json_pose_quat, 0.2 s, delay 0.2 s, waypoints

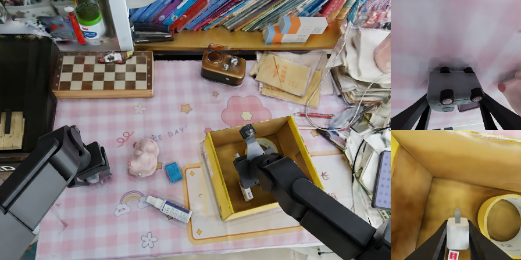R 552 -184 60, 47 22 -86, 38 -93 -3, 25. L 543 184 28, -15 -26 -96, 36 -91 19, 59. Camera 319 10 772, 42 -10 -90, -7 -99 8
{"right": {"position": [0.552, -0.184, 0.060], "rotation": [0.068, -0.946, -0.180, -0.260], "gripper": 0.025}, "left": {"position": [0.543, 0.184, 0.028], "rotation": [0.115, 0.973, 0.174, -0.096], "gripper": 0.059}}

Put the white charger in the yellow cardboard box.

{"right": {"position": [0.549, -0.185, 0.028], "rotation": [0.053, -0.948, -0.188, -0.252], "gripper": 0.000}, "left": {"position": [0.544, 0.189, 0.028], "rotation": [0.109, 0.975, 0.170, -0.093], "gripper": 0.018}}
